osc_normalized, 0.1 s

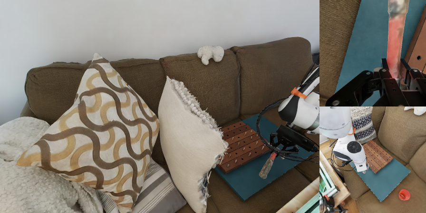R 321 -97 129, 4 21 -98, 92 37 12, 24. Camera 1 733 880, 70 -37 -60, -43 -90 5

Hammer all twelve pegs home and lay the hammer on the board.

[0.013, -0.006, 0.015, 0.062, -0.069, 0.064, 0.99]
